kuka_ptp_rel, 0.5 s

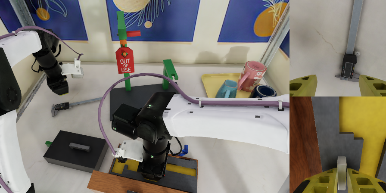R joints 65 102 77 -65 -4 -15, 128 -15 90, -7 2 -100, 98 -17 -7, 9. L joints 7 123 109 -66 2 73, 456 358 99, 16 0 -99, -90 -41 -14, 49. Camera -81 -9 606, 70 4 -71, 5 -100 -1

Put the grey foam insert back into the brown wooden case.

R: PTP_REL {A1 0.00, A2 -0.20, A3 -0.30, A4 0.19, A5 -0.03, A6 -0.01}
R: GRIP(0.0)
L: PTP_REL {A1 0.55, A2 2.61, A3 0.22, A4 0.72, A5 -0.15, A6 2.30}
L: GRIP(47.4)
